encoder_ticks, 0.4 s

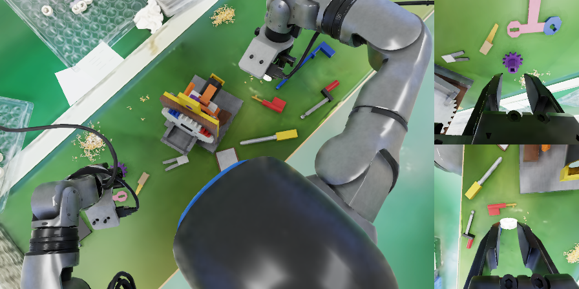R joints -57 -80 68 16 21 -13 74, 218 -255 112, -20 25 -95, 97 21 -15, 23. L joints -70 55 -62 7 89 -69 -13, 295 123 74, 21 -15 -97, 57 82 -1, 32. Camera 91 14 765, 14 -13 -98, -69 -72 0
1399,1134,2825,2227,2286,1904,2887,23,1250,2674,1344,2131,3066,1259,1902,32

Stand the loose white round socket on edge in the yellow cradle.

1318,1207,2795,2259,2280,1968,2895,0,1250,2675,1344,2130,3066,1259,1902,32
